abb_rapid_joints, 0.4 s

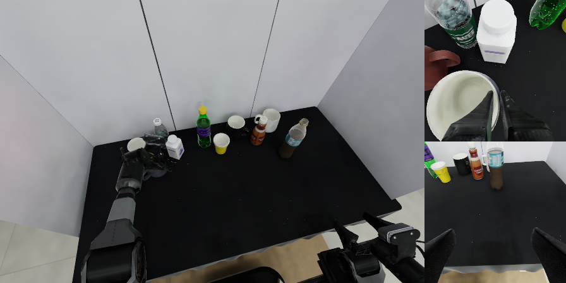R joints -1 -2 -28 3 64 0, 99 -300 184, 87 1 -50, -2 -100 -5, 100. L joints -4 108 -89 -15 49 30, 469 236 106, 41 -22 -88, -44 -90 2, 9. Camera 85 127 758, 55 -13 -82, -23 -97 0
T_ROB_R: MoveAbsJ [-0.9,-2.0,-27.8,3.1,64.1,0.2], vmax, fine, tool0;
T_ROB_R: g_MoveTo 99.8;
T_ROB_L: MoveAbsJ [-3.7,107.7,-88.8,-14.7,48.7,29.6], vmax, fine, tool0;
T_ROB_L: g_MoveTo 8.8;

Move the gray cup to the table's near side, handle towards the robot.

T_ROB_L: MoveAbsJ [-3.9,106.1,-89.4,-13.9,48.7,29.3], vmax, fine, tool0;
T_ROB_L: g_MoveTo 0.3;
